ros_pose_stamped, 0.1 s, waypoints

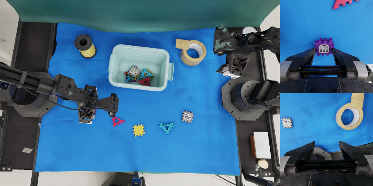R 104 -294 190, 5 21 -98, 98 -18 1, 60. L -57 220 34, -4 11 -99, -100 7 5, 44. Camera -158 20 819, 21 -2 -98, 1 -100 2
right_pose: {position: {x: 0.1040, y: -0.2939, z: 0.1900}, orientation: {x: -0.762, y: -0.638, z: -0.087, w: 0.068}}
right_gripper: {position: 0.0600}
left_pose: {position: {x: -0.0565, y: 0.2198, z: 0.0343}, orientation: {x: -0.680, y: 0.731, z: 0.054, w: 0.021}}
left_gripper: {position: 0.0442}

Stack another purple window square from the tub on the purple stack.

right_pose: {position: {x: 0.1039, y: -0.2932, z: 0.1893}, orientation: {x: -0.765, y: -0.635, z: -0.084, w: 0.070}}
right_gripper: {position: 0.0606}
left_pose: {position: {x: -0.0586, y: 0.2252, z: 0.0278}, orientation: {x: -0.680, y: 0.731, z: 0.058, w: 0.024}}
left_gripper: {position: 0.0374}
